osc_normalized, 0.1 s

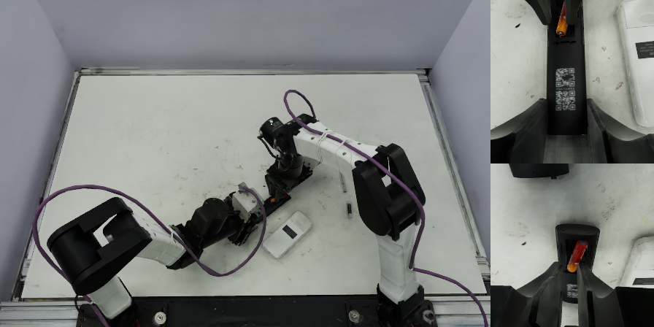R 302 -60 34, 2 -2 -100, -78 -63 0, 14. L 237 12 19, 54 -70 -46, -79 -61 0, 40. Camera -153 26 947, 51 0 -86, -1 -100 0

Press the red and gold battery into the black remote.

[-0.008, -0.005, -0.005, -0.002, 0.005, -0.005, 0.70, 0.000, 0.000, 0.000, 0.000, 0.000, 0.000, 0.56]
